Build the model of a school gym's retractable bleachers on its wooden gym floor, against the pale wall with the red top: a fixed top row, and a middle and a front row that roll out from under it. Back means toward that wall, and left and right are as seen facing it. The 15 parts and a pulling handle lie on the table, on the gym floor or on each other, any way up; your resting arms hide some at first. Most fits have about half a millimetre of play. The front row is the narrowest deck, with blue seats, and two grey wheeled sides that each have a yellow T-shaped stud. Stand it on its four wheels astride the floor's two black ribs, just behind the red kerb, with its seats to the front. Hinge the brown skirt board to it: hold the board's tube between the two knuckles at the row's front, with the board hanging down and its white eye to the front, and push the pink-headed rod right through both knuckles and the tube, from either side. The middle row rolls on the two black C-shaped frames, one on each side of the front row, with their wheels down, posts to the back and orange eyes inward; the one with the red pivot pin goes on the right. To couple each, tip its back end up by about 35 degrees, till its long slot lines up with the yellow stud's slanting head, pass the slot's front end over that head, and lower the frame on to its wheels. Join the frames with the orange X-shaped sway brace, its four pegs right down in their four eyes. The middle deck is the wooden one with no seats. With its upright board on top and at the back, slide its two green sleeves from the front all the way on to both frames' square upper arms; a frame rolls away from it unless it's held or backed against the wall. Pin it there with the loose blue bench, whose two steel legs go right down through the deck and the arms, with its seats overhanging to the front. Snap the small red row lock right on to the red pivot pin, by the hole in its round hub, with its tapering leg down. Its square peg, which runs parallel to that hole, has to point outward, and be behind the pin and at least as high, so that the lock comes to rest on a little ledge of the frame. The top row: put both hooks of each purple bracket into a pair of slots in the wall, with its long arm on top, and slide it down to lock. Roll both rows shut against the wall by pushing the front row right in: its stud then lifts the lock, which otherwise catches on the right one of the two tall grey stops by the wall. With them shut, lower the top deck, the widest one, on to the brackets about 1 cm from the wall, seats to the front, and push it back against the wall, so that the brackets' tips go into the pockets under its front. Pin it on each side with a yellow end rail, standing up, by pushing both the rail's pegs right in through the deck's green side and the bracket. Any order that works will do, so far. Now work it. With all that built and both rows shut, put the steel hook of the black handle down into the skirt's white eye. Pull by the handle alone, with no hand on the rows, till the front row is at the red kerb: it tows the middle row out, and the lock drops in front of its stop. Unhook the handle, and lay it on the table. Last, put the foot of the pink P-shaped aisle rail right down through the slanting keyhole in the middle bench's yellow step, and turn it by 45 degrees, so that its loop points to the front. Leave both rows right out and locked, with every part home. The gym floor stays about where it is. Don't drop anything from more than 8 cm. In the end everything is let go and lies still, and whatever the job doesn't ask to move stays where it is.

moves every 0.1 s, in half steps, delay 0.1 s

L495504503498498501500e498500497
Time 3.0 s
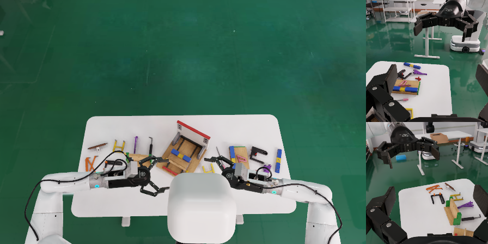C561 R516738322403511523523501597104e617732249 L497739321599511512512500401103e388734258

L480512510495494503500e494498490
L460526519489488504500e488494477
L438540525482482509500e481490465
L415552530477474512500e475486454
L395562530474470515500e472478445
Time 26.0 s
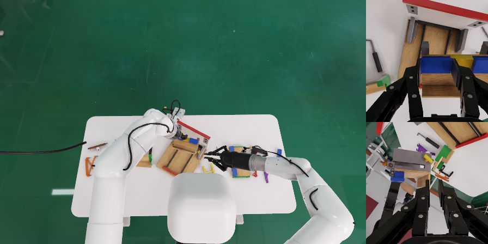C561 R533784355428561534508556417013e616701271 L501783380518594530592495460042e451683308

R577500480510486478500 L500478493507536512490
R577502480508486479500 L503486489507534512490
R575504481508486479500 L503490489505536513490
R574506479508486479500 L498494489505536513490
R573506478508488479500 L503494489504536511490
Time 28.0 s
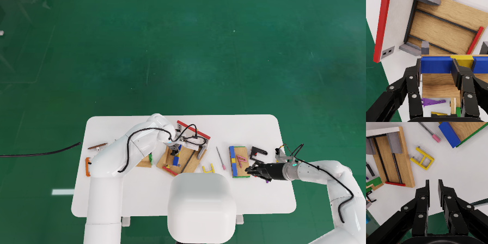C561 R580791340457586528567551446013e623689260 L502786368514596524473527408042e449682308

L503518486502538511490
L503518486502536511490
L505520485503536510490
L505522485503538510490
L503522486503538510490
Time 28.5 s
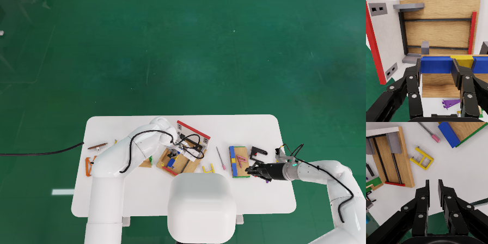C561 R580792340458586528567551446013e623689260 L502791364513597522440525424042e450685308

L502522487503536510490
L503522486502538511490
L502524487502538511490
L502524485502536508490
L504526484502538508490
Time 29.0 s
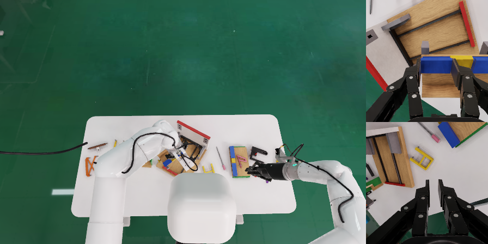C561 R580792340458586528567551446013e623689260 L502797361512597520415520451042e450688309

L502526487502538508490
L502528487502538508490
L503530486502538508490
L502532487501538509490
L503532486501538509490
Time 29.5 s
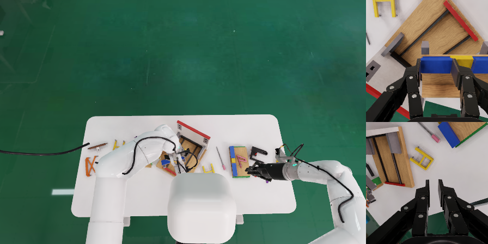C561 R580792340458586528567551446013e623689260 L502804358511598518402514485042e450692309

L505534485502536508490
L503536486502538508490
L503538486502538508490
L503540486502538508490
L505542485501540506490
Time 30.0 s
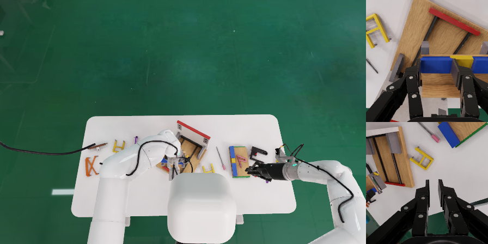C561 R580792340458586528567551446013e623689260 L502812356509598516402506520042e452697309

L504542488501534506490
L502530492502520503490
L503524493501516502490
L501522495502518503490
L498522497502514503490
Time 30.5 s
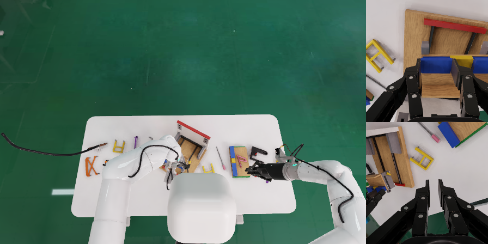C561 R580792340458586528567551446013e623689260 L502820354509598516409502541042e452701309

L504518495501512502490
L504516495501510502490
L503516498501510502490
L503516498501510502490
L503516498501510502490
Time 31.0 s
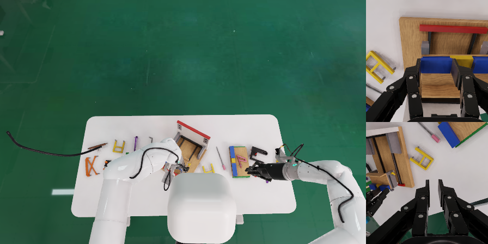C561 R580792340458586528567551446013e623689260 L502824353509598516413500549042e452704309

L503510498500506500490
L503504498
hold
hold
L503500498
L503500498
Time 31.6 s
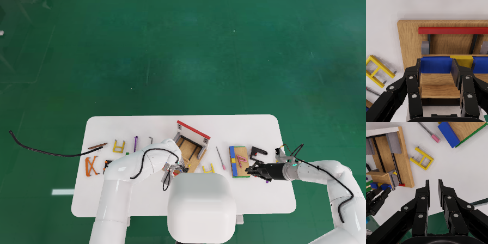C561 R580792340458586528567551446013e623689260 L502825353509598516414499552042e452705309

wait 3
L502500499
L502500496
L501506497
L498512501
L496512500
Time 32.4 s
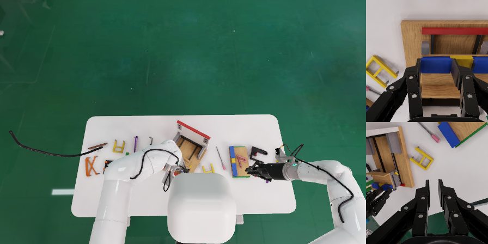C561 R580792340458586528567551446013e623689260 L502827352509598516414500551042e452705309

L497510499
L498512501
L497514499
L497514499
L500512500
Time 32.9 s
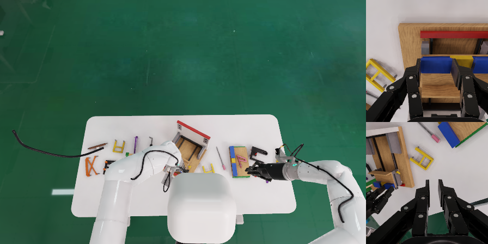C561 R580792340458586528567551446013e623689260 L502830352509598516414500551042e453707308

L500512500
L500508500
hold
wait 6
R498502501500508504500 L499500498498500501514
R497504499498516508500 L499500498498500501514
